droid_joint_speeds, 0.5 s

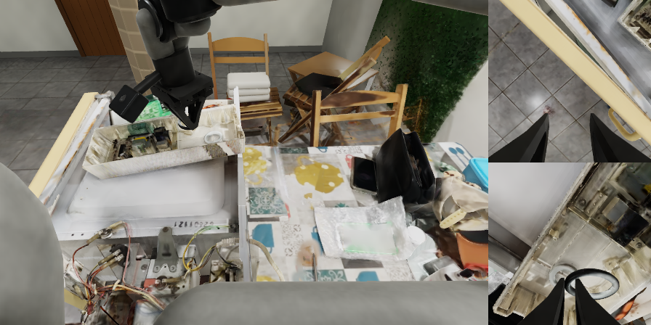R joints -102 3 -78 -85 14 25 -81, 432 153 375, 3 -9 -100, 69 73 -4, 9. L joints -70 96 -52 -97 33 40 -72, 415 483 430, 27 -21 -94, -62 -78 0, 36. Torso joints 700. Base. Camera 66 58 649, 69 -1 -72, -1 -100 1

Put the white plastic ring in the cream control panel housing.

[0.01, -0.01, -0.01, 0.01, -0.02, 0.01, 0.02, 1.00, 0.00, 0.00, 0.00, 0.00, 0.00, 0.00, 0.00, 0.60, 0.000, 0.000, 0.000, 0.000]
